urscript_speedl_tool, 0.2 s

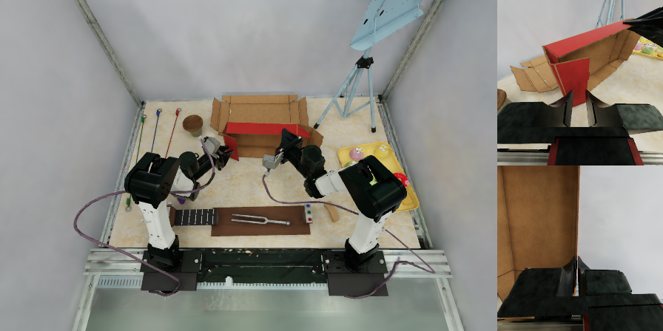R 95 789 587, -58 4 82, -1 -100 4, 3. L -113 857 562, 71 2 70, 70 2 -71, 25. Camera 960, -4 87 50, 100 4 0

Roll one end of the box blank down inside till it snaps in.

speedl(in_tool([-0.002, 0.000, 0.004, 0.00, 0.00, 0.00]), a=5) # right
rq_move(255) # right
speedl(in_tool([0.002, -0.001, 0.000, 0.46, 0.01, -0.07]), a=5) # left
rq_move(188) # left
